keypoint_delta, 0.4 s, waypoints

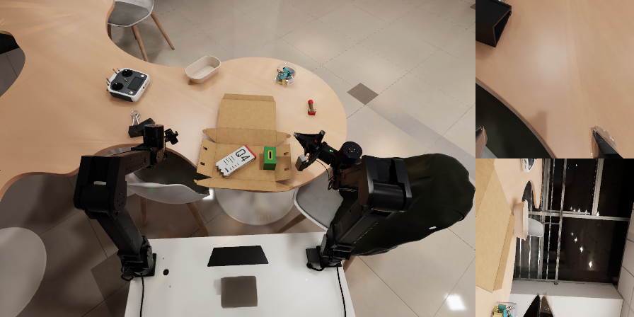R 216 704 531, -76 0 65, 0 -100 0, 0. L -312 818 586, -22 67 71, 87 -20 46, 72. Camera 875, 0 85 53, 100 -1 0

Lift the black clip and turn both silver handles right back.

R500500500500500501500500501 L390542503516440529487403569
